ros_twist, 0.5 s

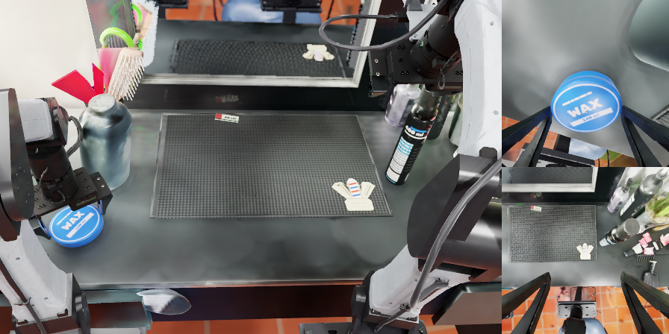R 278 -277 302, 46 -1 -89, 0 -100 1, 98. L 233 274 29, 0 0 -100, 52 -85 1, 98. Camera -253 4 699, 68 -7 -73, -5 -100 5

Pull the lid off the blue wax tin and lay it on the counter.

right_twist: {linear: {x: 0.000, y: 0.000, z: 0.000}, angular: {x: 0.00, y: 0.00, z: 0.00}}
right_gripper: {position: 0.098}
left_twist: {linear: {x: 0.000, y: -0.001, z: -0.003}, angular: {x: 0.00, y: 0.00, z: 0.00}}
left_gripper: {position: 0.094}
